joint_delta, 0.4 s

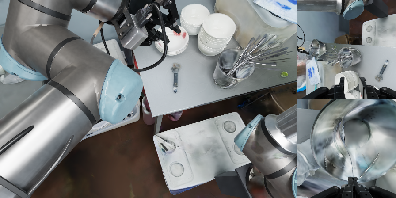R joints 18 -64 85 -117 -68 -70, 431 -973 180, 39 3 -92, 1 100 4, 3. L joints 36 -78 87 -138 -115 -62, 435 -158 401, 0 -70 -71, 0 71 -70, 30. Camera 148 -4 756, 37 -13 -92, -32 -95 0

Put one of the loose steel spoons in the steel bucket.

R449536676244660466497 L500500500500500500499
